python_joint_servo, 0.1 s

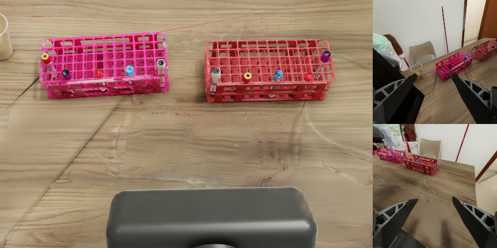R joints -124 -78 152 -121 -1 28 81, 261 -401 138, 74 32 -59, 40 -92 1, 82. L joints 120 -67 -130 -121 -12 22 -49, 395 346 185, 88 -32 -36, -41 -89 -20, 82. Camera -8 18 852, 46 -2 -89, -2 -100 2
right.servo_j([-2.162, -1.355, 2.648, -2.118, -0.015, 0.487, 1.416])
right.gripper.move(0.082)
left.servo_j([2.087, -1.178, -2.265, -2.103, -0.217, 0.387, -0.858])
left.gripper.move(0.082)

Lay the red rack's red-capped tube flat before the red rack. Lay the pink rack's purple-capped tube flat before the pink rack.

left.servo_j([2.050, -1.108, -2.112, -2.102, -0.300, 0.351, -0.674])
